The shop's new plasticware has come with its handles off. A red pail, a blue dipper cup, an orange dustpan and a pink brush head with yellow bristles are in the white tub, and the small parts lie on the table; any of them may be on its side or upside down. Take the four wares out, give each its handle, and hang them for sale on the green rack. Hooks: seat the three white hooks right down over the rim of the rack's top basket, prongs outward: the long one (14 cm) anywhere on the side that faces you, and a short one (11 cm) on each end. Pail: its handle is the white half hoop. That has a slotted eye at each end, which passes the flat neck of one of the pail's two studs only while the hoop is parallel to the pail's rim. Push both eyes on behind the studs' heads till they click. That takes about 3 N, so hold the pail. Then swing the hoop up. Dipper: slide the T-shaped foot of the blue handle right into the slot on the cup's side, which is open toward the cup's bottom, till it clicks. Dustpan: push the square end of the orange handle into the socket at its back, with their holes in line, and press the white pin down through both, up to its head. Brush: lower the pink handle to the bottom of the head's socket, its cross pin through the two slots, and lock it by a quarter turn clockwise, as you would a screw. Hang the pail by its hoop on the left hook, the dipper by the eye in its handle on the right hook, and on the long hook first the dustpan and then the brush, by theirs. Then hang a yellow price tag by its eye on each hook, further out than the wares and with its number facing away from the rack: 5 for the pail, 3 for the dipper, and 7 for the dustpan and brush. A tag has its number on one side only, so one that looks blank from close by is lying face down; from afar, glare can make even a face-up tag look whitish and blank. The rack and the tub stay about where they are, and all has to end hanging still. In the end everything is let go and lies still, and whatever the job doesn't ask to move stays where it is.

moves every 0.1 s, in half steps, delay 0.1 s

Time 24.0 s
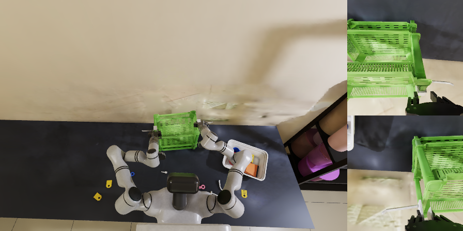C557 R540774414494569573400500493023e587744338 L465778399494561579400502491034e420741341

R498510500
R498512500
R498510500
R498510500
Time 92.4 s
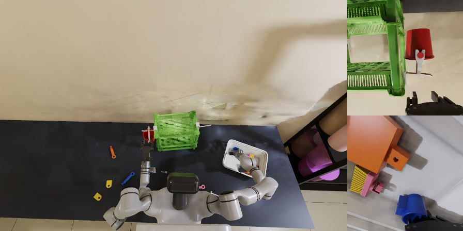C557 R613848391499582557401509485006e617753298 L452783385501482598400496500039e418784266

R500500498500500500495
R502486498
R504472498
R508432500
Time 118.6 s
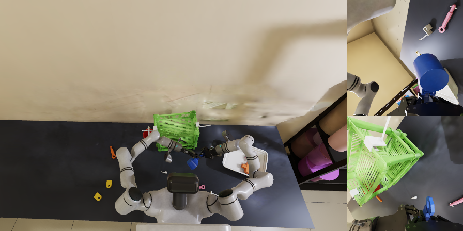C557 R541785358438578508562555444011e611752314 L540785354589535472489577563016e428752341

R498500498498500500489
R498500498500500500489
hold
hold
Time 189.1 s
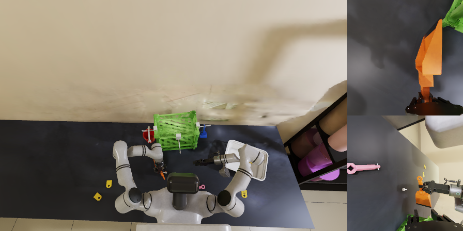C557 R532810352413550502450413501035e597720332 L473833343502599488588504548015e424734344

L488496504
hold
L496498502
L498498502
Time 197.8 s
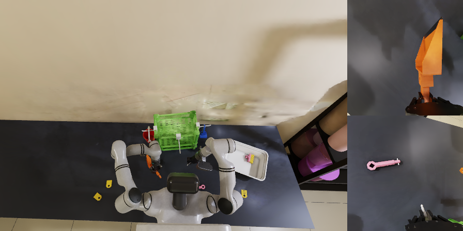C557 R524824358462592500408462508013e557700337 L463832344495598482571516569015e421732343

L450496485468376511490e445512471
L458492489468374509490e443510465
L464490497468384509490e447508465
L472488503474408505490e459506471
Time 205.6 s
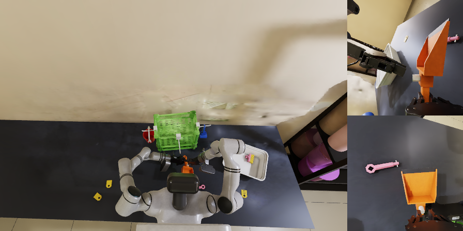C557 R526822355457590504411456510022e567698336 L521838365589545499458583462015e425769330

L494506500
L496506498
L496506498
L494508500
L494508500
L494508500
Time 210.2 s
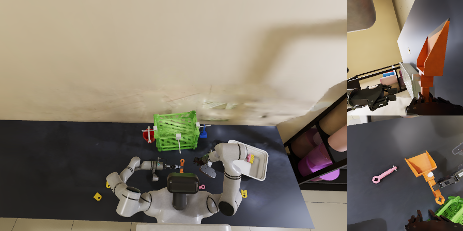C557 R535809352466593514415464539022e562682323 L512823349598519500482594529014e412778310

L476476483530500491490e483506460
L478484487522500494490e487504470
L486490492512500498490e492502482
L494494498e496500492
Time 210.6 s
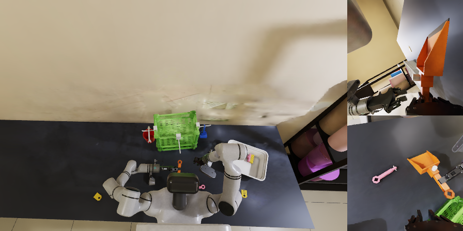C557 R535809352466593514415464539022e562682323 L508819346599513503487587547014e410779304

L496498500
L496500502
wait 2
L500494502506498498490e500502494
L508476506526500495490e504508484
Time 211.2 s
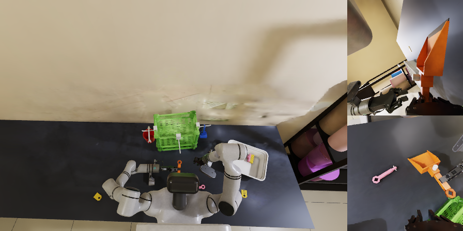C557 R535809352466593514415464539022e562682323 L507818346599513503487587548014e410779303

L518454512548500493490e509516474
L520436520566496495490e513520464
L513434530576492498490e517522456
L499438540580486502490e519522456
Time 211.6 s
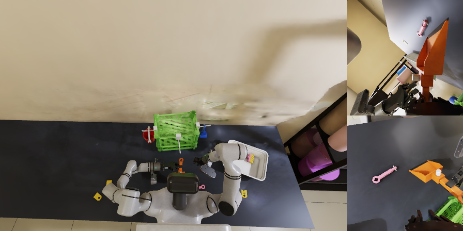C557 R535809352466593514415464539022e562682323 L510808349599508508489561579014e412782297

L489446542574484504490e519518460
L485458538558486507490e517514468
L489476526536490507490e512508480
L494490510514494502490e504504488
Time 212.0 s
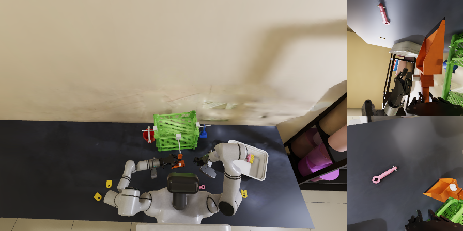C557 R535809352466593514415464539022e562682323 L508798357598505520479517596014e415785291

hold
hold
hold
hold
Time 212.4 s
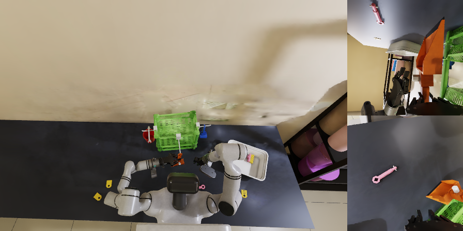C557 R535809352466593514415464539022e562682323 L508798358598504522478513597015e415786290

L502502502498498502490
L502504506498498504490
L502506506498498506490
L500506508
L500504506
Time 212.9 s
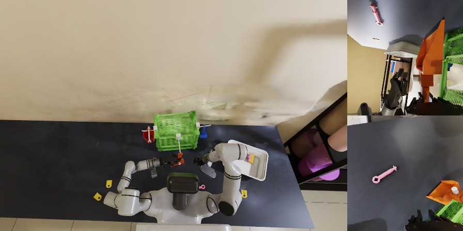C557 R535809352466593514415464539022e562682323 L508798359597507523476514596015e415785290

L498504510
L498502510
L498500510
L500502508
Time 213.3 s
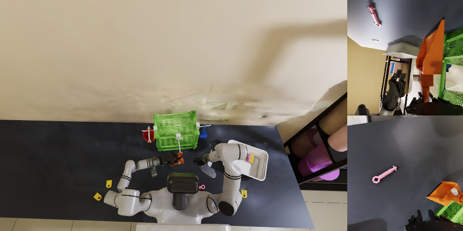C557 R535809352466593514415464539022e562682323 L508799361597508524476514596015e415785291

L500502508
L500500506
hold
hold
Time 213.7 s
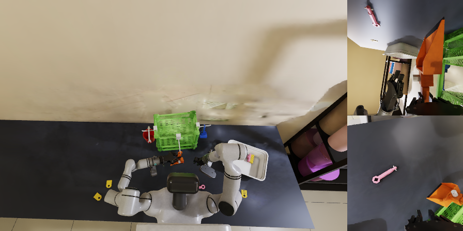C557 R535809352466593514415464539022e562682323 L508800362597508524476514596015e415785292

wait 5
L500504506500498500490
L500508512500494500490
L499508522
L497508528
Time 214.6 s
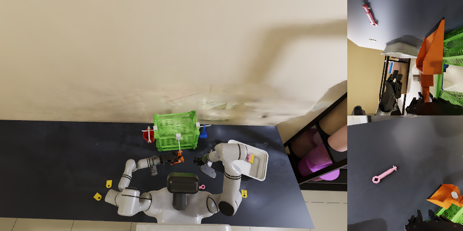C557 R535809352466593514415464539022e562682323 L508801364596507525474514595015e416786293

L498502520
L500500516
L499502522
L498500518
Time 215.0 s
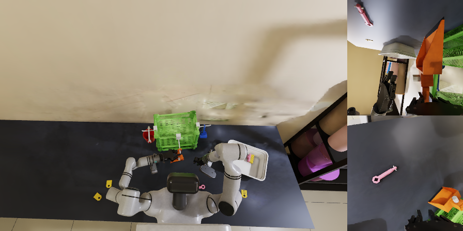C557 R535809352466593514415464539022e562682323 L507802369596508526473514595015e417785297

L500500516
L499502522
L500500518
L500500518
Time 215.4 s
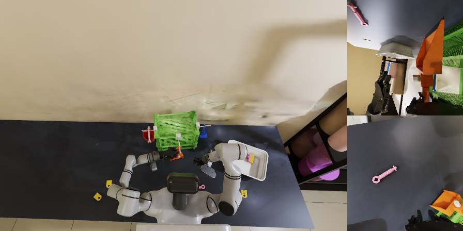C557 R535809352466593514415464539022e562682323 L507802373596508526473514595015e418785301

L499504524
L498500518
L500498516
L499502522
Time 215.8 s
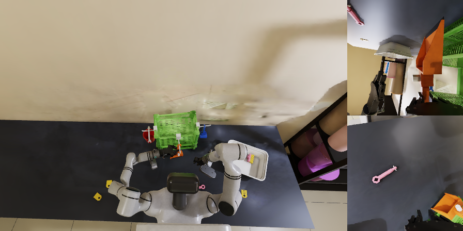C557 R535809352466593514415464539022e562682323 L507802376596507526473514595015e419784305

L498502518
L500500518
L499502524
L500500518
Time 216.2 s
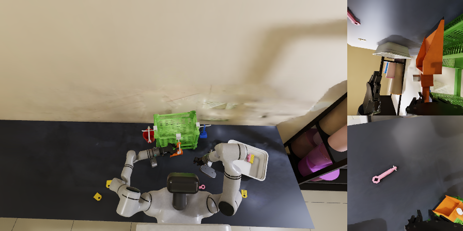C557 R535809352466593514415464539022e562682323 L506803381596507526473514595015e420783309

L500498510
L498500510
L498502508
L500504502
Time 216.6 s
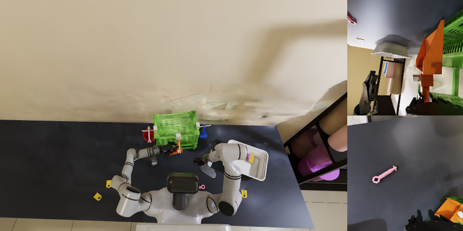C557 R535809352466593514415464539022e562682323 L506803383596507526473514595015e421782312

L500506500
L500504500
L500502500500500500514
L500500500500500500512
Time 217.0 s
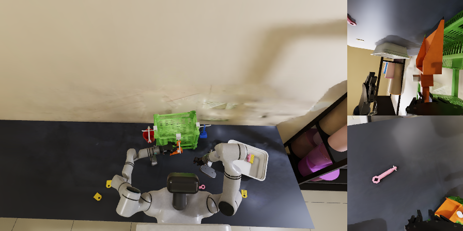C557 R535809352466593514415464539022e562682323 L506804383596508526473514595015e421782312

L500500500500500500510
hold
hold
hold
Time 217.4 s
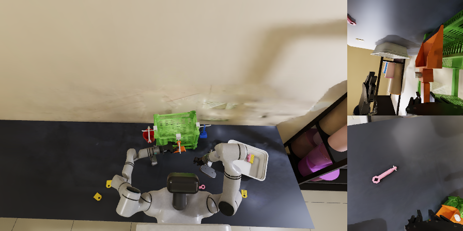C557 R535809352466593514415464539022e562682323 L506804383596507526473514595025e422782312

hold
L488500496
L476500493
L468500493
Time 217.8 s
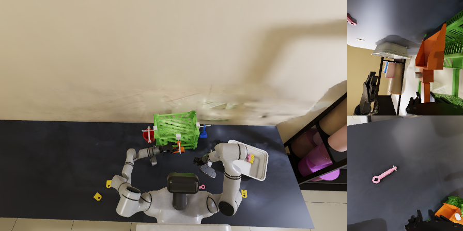C557 R535809352466593514415464539022e562682323 L506804383596507526474514595025e421782312

L468500495
L470500495
L478500497
L462470491500500500515
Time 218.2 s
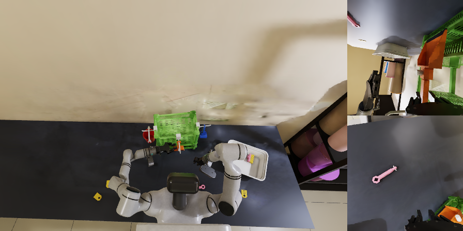C557 R535809352466593514415464539022e562682323 L500803382596507526474514595025e418781310

L442436485500500500515
L454456493500498502510
L480492498
L496506498
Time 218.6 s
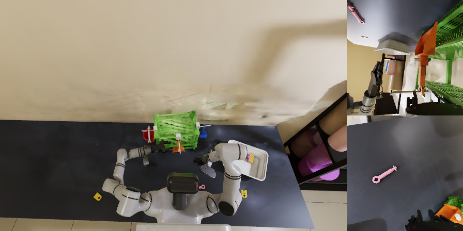C557 R535809352466593514415464539022e562682323 L493795380596507526474514595039e412779307

L496504500
L498504500
L498504500
L498504500
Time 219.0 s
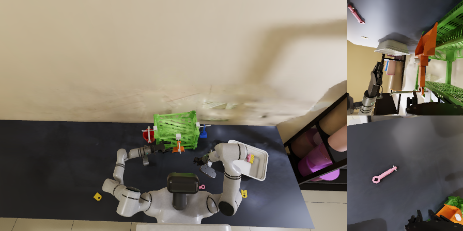C557 R535809352466593514415464539022e562682323 L492795380596507526474514595039e412779307

L498504500
L498504500
L498504500
L498504498
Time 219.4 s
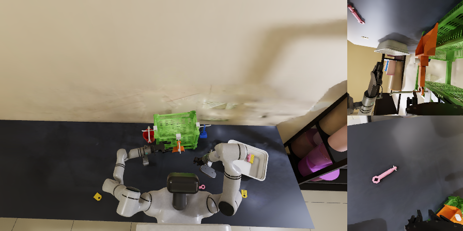C557 R535809352466593514415464539022e562682323 L492795380596507526473514595039e412779307

hold
hold
hold
hold
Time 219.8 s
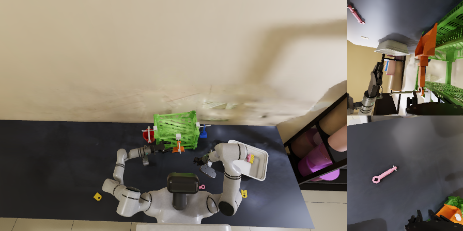C557 R535809352466593514415464539022e562683324 L492795380596507526473514595039e412779307

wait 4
R504510494496506500500e498506506
R515536474482522504500e497526526
R529568447464542509500e499554552
R538592427452560511500e504584570
R540604415446568511500e510608574
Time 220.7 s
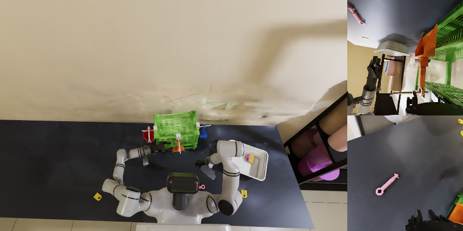C557 R538818346464593506428468562022e562690330 L492795380596507526473514595039e411779307

R538606411448572511500e518624568
R534600413454570509500e521630554
R528588419462562507500e521622536
R521568436472546505500e518600520
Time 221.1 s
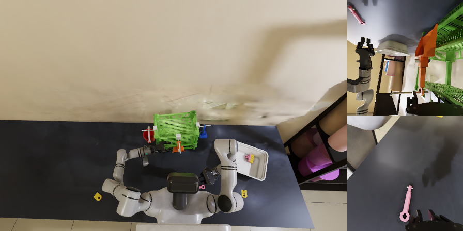C557 R545836332458591495465488593022e565711342 L492795380596507526473514595039e411779307

R511542458482530502500e512562508
R504518482494512500500e504526502
R500504496
hold
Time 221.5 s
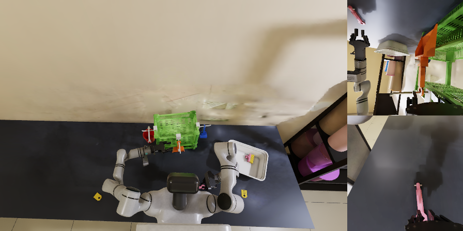C557 R548845323455589494487500599022e567725344 L492795380596507526473514595039e411779307

hold
hold
R494510498500500500515
R488522498500500502515
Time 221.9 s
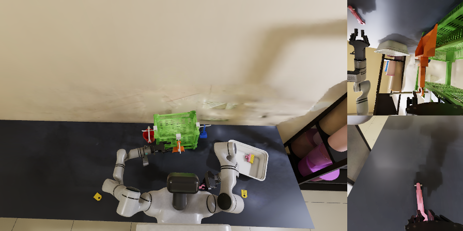C557 R547845323455589494487500599024e567725344 L492795380596507526473514595039e411779307

R486528496502500502511
R492522494
R492520494
R490524498
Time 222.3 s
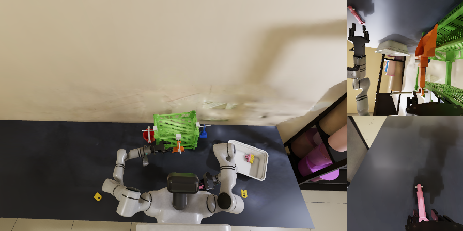C557 R545850323454589495487499599037e567729344 L492795380596507526473514595039e411779307

R488528496
R490524496
R494516496
R494512498
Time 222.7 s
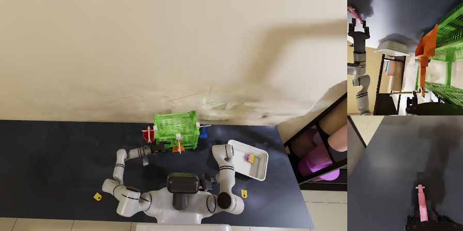C557 R543854322454589495487499599037e566733344 L492795380596507526473514595039e411779307

R496512498500500500487
R496510498500500500487
R500506498498500500486
R500504498500500500493
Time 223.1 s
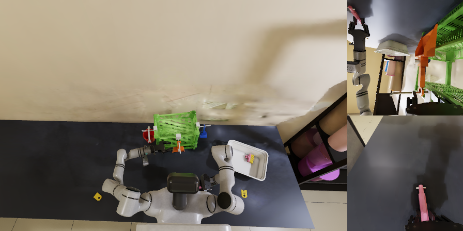C557 R542856322454589495487499599025e566735344 L492795380596507526473514595039e411779307

R500502498500498498476
R500502496498500498479
R498500500500500500485
R500500500500500500485
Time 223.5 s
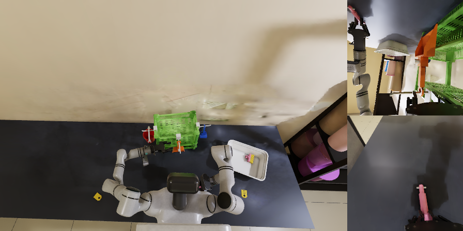C557 R542856322455589494487500599015e565735344 L492795380596507526473514595039e411779307

R500500500500500500485
R500486500
R500470500
R500450504
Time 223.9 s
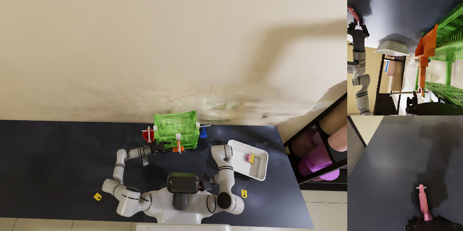C557 R542855322455589494487500599015e565735344 L492795380596507526473514595039e411779307

R500436506
R500432506
R500432508
R500458508
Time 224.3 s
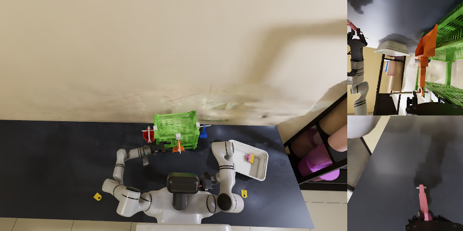C557 R542842321455589494487500599015e564723344 L492795380596507526473514595039e411779307

R498484508
hold
hold
hold
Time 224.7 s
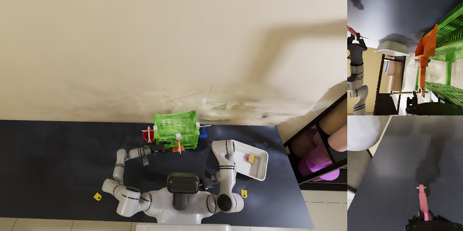C557 R542839322455589494487500599015e563718344 L492795380596507526473514595039e411779307

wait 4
R496502500498504502490e504504500
R484502500494514504490e508508502
R468504503490526508490e512512502
R454504505484540510490e518518502
R444504507478550512490e522522501
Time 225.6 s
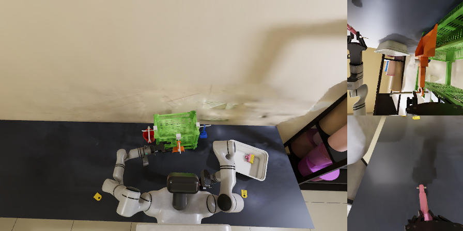C557 R537839323450587496501505600015e565720344 L492795380596507526473514595039e411779307

R436502511474560517490e526526501
R432500516468566519490e530530499
R430496518462570521490e532532497
R431494524460572521490e534532495
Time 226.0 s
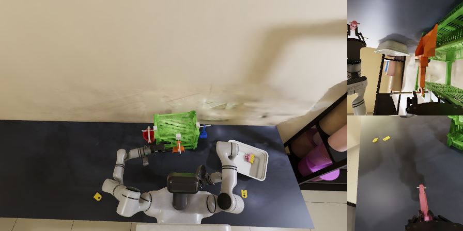C557 R525839325441580502536524590015e570724344 L492795380596507526473514595039e411779307

R435490529459574523490e534534495
R441486531457574525490e534534493
R447484531455570525490e532532491
R455484531455566525490e530530491
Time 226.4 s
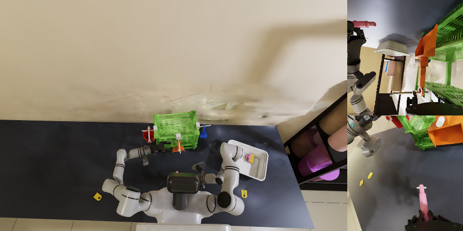C557 R510836331432572514568555549015e576730343 L492795380596507526473514595039e411779307

R465486533459560523490e528528489
R473488531464552519490e524524489
R479490526470542517490e520520492
R486492518476530513490e514514494
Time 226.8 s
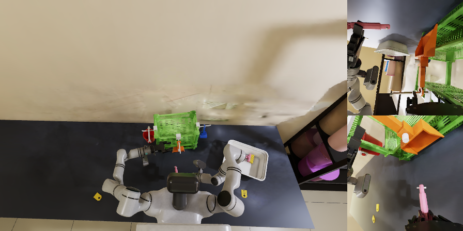C557 R501832338428564525565575494015e582736341 L492795380596507526473514595039e411779307

R494498510486518506490e510508496
R500500506496508502490e504506498
hold
hold
